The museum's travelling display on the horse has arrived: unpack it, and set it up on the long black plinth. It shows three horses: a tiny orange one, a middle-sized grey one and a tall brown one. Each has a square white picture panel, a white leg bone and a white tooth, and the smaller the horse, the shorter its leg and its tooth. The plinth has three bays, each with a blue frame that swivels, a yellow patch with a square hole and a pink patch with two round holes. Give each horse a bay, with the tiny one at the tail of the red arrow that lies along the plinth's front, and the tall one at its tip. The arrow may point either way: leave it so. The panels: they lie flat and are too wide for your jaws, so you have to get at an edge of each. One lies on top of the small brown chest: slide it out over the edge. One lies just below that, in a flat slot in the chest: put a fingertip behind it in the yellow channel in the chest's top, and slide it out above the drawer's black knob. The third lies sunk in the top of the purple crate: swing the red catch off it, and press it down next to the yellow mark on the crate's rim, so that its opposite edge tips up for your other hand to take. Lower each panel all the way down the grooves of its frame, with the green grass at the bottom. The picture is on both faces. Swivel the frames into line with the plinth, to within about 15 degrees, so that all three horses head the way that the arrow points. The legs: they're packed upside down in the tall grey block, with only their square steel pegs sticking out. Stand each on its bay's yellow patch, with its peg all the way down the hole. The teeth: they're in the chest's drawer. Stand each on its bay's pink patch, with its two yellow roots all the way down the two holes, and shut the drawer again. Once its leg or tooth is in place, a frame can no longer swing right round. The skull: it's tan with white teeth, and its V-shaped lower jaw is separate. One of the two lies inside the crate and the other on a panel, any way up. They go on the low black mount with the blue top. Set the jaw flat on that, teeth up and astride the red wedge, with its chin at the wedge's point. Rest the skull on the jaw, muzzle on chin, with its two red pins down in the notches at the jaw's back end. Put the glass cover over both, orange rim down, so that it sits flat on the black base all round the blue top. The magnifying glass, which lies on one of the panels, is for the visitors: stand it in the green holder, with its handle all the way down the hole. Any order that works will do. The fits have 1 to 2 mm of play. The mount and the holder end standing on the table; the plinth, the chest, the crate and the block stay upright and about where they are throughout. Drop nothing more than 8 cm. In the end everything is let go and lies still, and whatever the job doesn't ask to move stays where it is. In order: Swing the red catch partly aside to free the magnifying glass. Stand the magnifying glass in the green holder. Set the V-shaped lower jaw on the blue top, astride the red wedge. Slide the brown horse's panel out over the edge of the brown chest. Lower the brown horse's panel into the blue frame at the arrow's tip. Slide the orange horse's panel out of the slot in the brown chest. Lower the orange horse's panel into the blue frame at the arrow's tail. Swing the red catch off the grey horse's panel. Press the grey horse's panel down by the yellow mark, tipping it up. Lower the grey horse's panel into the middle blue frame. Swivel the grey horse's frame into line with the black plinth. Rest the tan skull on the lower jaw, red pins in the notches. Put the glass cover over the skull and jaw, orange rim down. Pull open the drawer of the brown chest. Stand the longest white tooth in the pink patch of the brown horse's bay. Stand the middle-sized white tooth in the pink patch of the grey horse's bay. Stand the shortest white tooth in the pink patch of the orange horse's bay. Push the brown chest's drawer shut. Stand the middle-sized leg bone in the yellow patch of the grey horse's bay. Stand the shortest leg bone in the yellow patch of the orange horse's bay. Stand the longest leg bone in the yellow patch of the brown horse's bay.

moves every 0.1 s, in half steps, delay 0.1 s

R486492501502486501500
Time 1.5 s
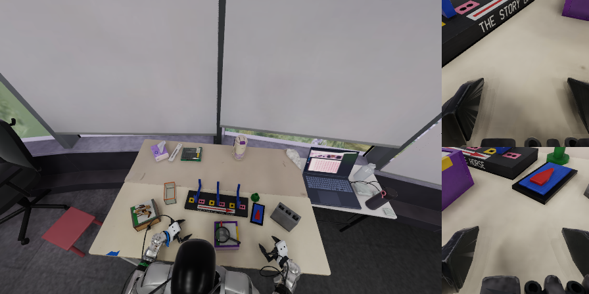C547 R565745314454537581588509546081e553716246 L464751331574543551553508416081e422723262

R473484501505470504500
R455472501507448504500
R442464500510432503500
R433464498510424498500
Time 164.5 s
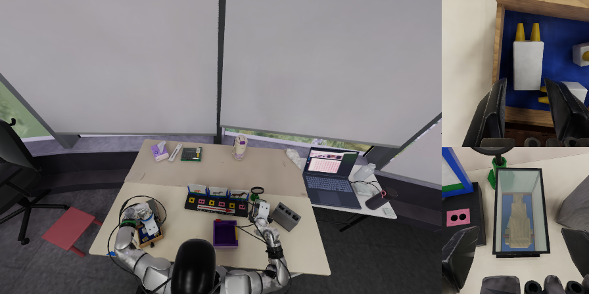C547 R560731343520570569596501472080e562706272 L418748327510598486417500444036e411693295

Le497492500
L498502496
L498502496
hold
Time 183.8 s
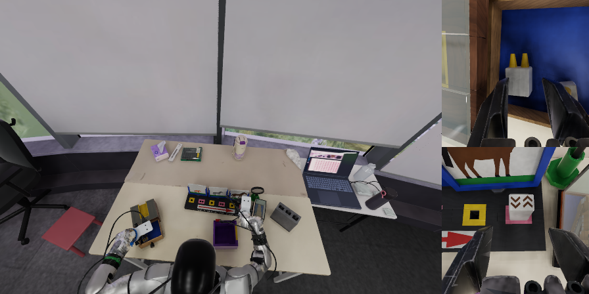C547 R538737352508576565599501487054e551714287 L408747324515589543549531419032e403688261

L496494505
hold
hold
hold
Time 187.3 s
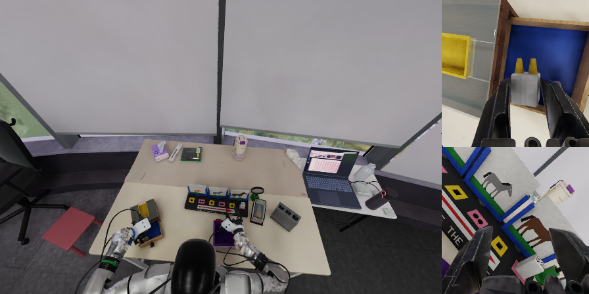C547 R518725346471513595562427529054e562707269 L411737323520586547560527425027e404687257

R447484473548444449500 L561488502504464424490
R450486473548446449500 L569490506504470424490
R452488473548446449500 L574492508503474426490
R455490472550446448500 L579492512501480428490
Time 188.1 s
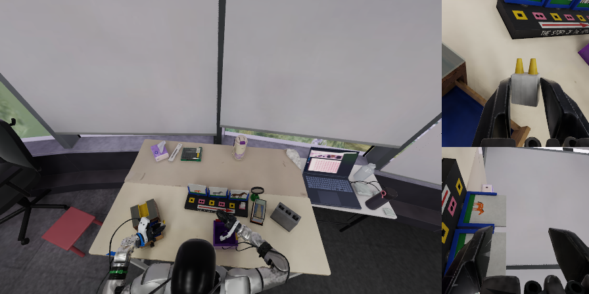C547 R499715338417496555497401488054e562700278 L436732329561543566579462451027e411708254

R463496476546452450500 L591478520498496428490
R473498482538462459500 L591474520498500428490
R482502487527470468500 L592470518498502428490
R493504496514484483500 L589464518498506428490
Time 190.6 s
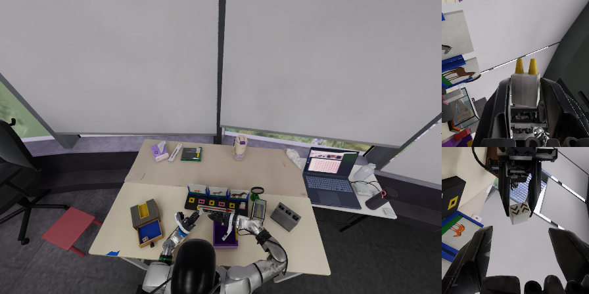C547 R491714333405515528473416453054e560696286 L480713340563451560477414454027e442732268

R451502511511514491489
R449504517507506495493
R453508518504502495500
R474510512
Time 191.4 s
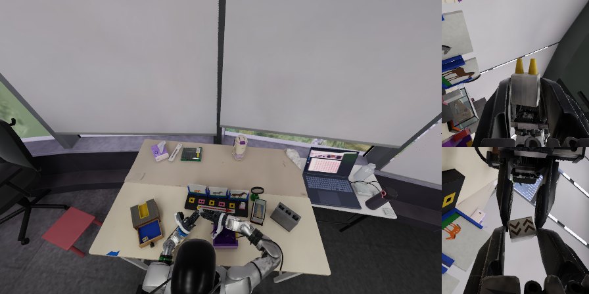C547 R481715336408518536465420452029e557700289 L480713340562450560477415454027e442732268

R497502500501500498474
R498502499501500498474
R498502499501498498475
hold
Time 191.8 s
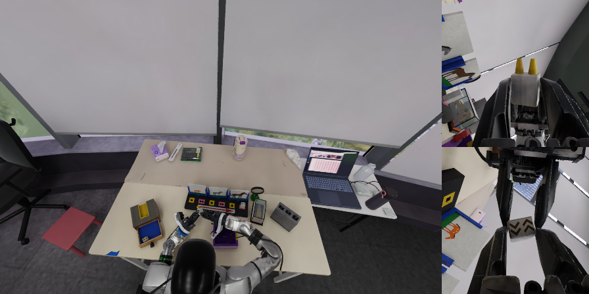C547 R481715336408518536465420452026e557701289 L480713340562450560477415454027e442732268

hold
hold
hold
L500500500500502500514
L500500500500502500513
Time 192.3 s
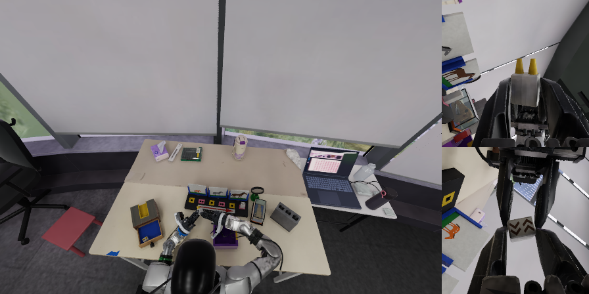C547 R481715336408518536465420451026e557700289 L480713340562450561477415453027e442732268

L500500500500500500510
R500496503 L496502502
R500496503 L496502502
R500496503
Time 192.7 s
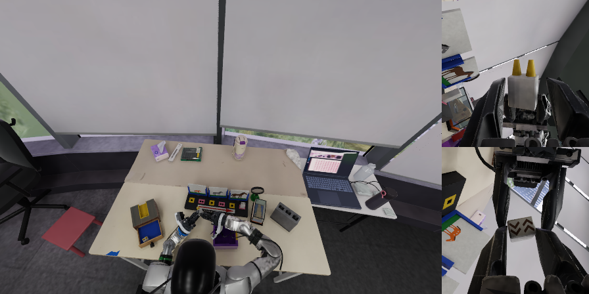C547 R481716336408519535465420451026e557700290 L481713339563450559476415454039e442732268

R502496501 L482514484
L466528469
L458534459
L460534461
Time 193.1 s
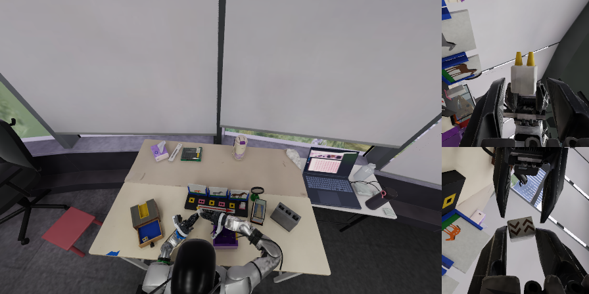C547 R481716336408519535465420451026e557700289 L477716336562450560476414454039e440731265

R521498500494508508490 L467520477504496514500
R543496499487514515490 L472506492509492526500
R574492497478524529490 L469492500519484545500
R590486496473530538490 L461492503526478559500
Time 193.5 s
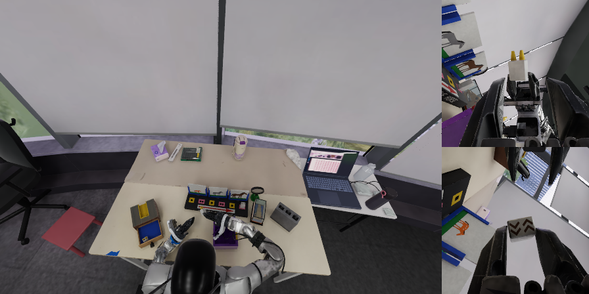C547 R486716336410516540466416458026e559700285 L472719332566454560486414451039e436730261

R599482495468536544490 L455490506534476568500
R596476495468536547490 L454490508537478571500
R588478496467540551490 L451490508540480571500
R582480496465542554490 L449490507543482570500
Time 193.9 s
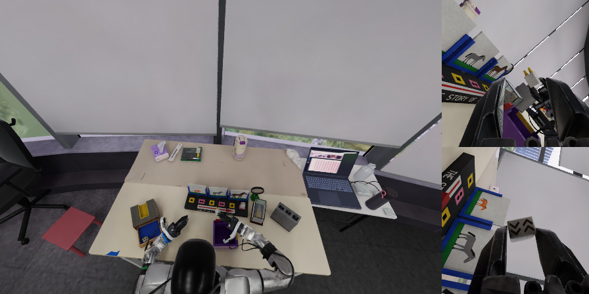C547 R504715335419505558482403483026e565695273 L465718333574470561524427435039e429727259

R574482497460546556490 L449488507545488570500
R567484499459548557490 L449488507545492570500
R554490501457550560490 L449488507547496569500
R544496504455552562490 L449488507548498567500
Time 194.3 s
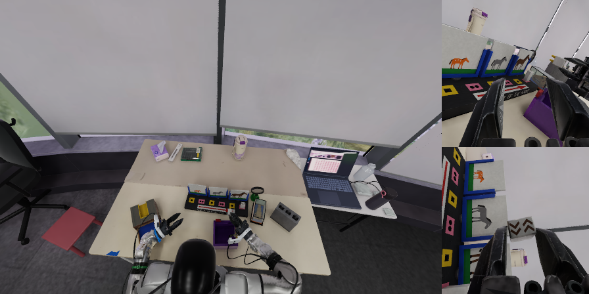C547 R517713335436498577509401506026e567689265 L459716333579485559548457424039e422723260

R530502507452554562490 L457490508540498555500
R521508510450554562490 L462492507529498543500
R507520516450552562490 L475494505516498524500
R499530520448552561490e488588524 L482496506508496512500
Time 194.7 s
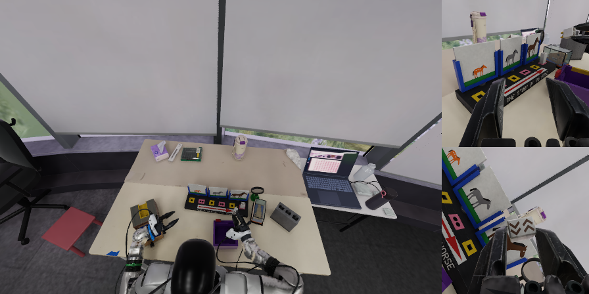C547 R523712337468504595555419522026e566689265 L453715333583499555555495417039e418719261

R488540527448550555490e470612556 L486496504505496507500
R485548530446548551490 L488496505503496505500
R477558536447544547490 L488496505503496503500
R478568542447544544490 L488496505
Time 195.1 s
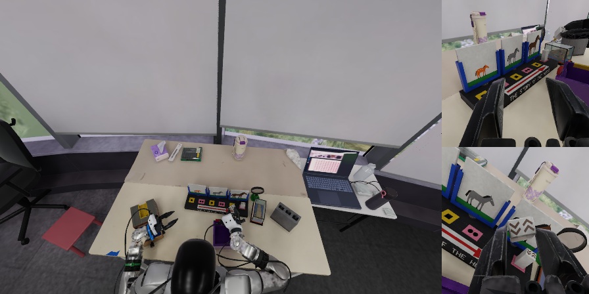C547 R520715344492523597587454518026e560707275 L452715334583500555555498417039e417719262

R474570552451542542490 L489498504
R473570556454542542490 L493500502
R472570563458542540490
R469568568461540540490
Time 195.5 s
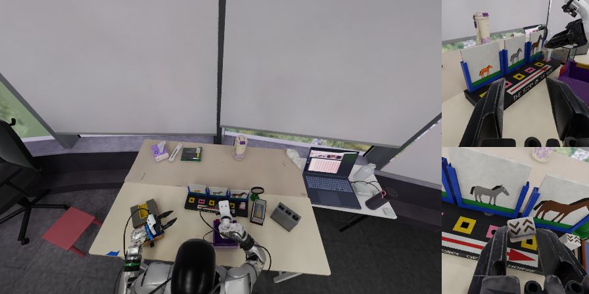C547 R513725354505549587599485503026e544716290 L451714334582500557557499418039e417719262

R480566551472530526490
R491564532481520516490
R500538516493508505490
R495514506
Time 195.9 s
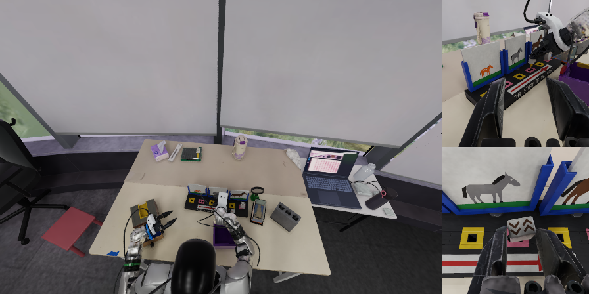C547 R510735362509564577599500487026e535717296 L450714334582500557557499418039e417719262

R493500502
R494498500
R493498502
R493498502
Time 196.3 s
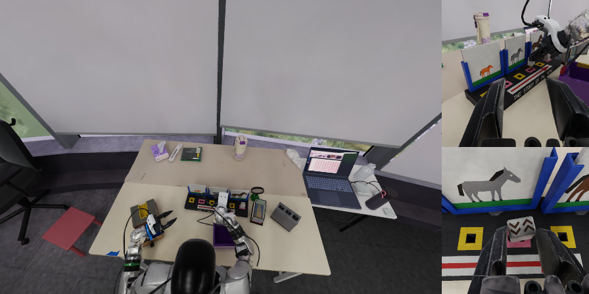C547 R510737362509565575599502486026e534717296 L450714334582500557557499418039e417719262

R496498502
R496498502
hold
hold
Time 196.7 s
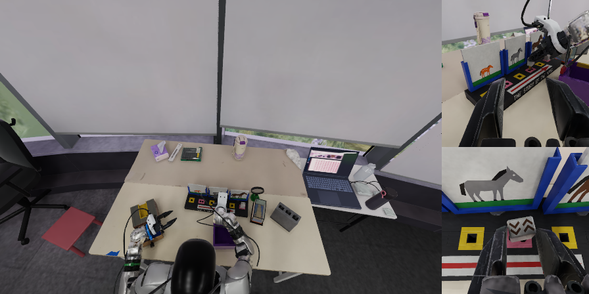C547 R509737362509564576599501487026e534717296 L450714334582500557557499418039e417719262

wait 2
R500500500499508502490
R498502499497514503490
R503502500495520503490
R507502501495522503490
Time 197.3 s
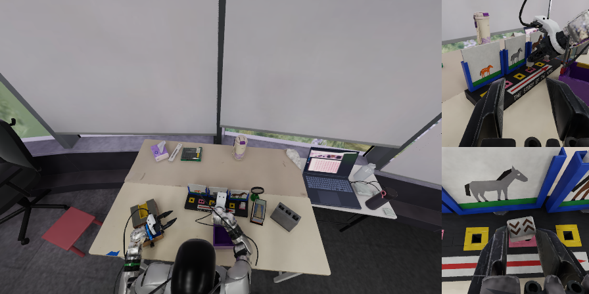C547 R508737362512565575599502483026e532718297 L450714334582500557557499418039e417719262

R507504501495520503490
R507504498495520503490
R507502498496514502490
R506500500497506500490
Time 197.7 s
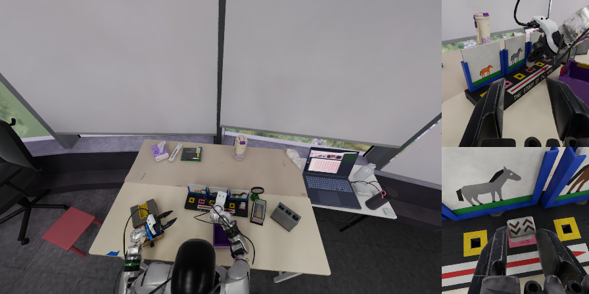C547 R508737362518567572596503473026e529718298 L450714334582500557557499418039e417719262

R504500501
hold
hold
hold
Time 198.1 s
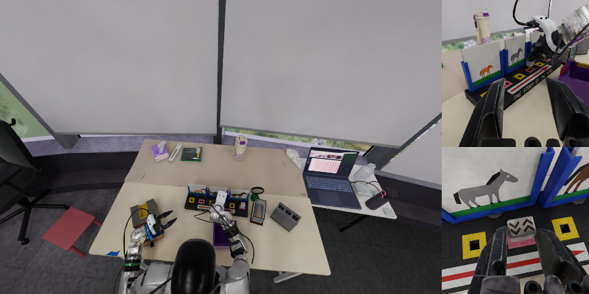C547 R509737362520568571595503470026e528718298 L450714334582500557557499418039e417719262

hold
R503506497
R503512497500502500490
R501516498
R500518500
R498522499
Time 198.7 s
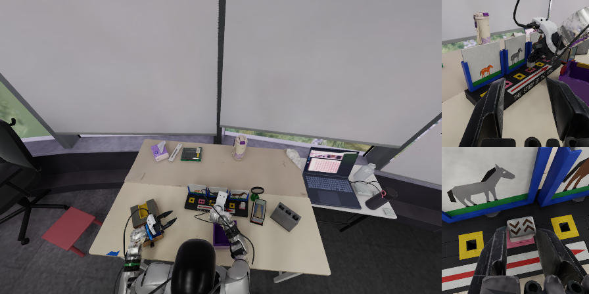C547 R509739362521568570595503469026e528718297 L450714334582500557557499418039e417719262

R498526499
R498518499
R498510499
R500506497
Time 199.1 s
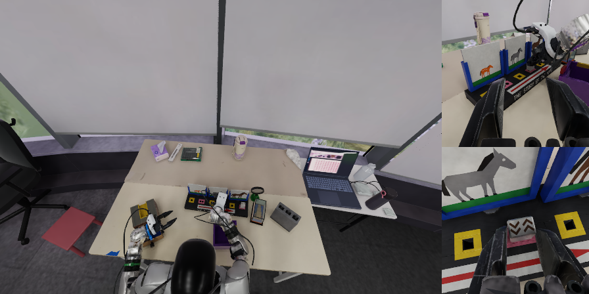C547 R509741362520568570595503470026e528719297 L450714334582500557557499418039e417719262

R500506497
R500506497
R498504499
R498504499
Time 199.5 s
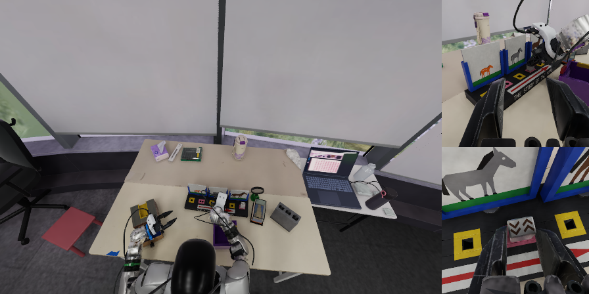C547 R509742362521568571595503469026e528719296 L450714334582500557557499418039e417719262

R501504498
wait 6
R500502500498500499530 L493502496494512508500
R500502500498500499530 L485504493486524514500
R499488483498500499524 L469508490472540521500
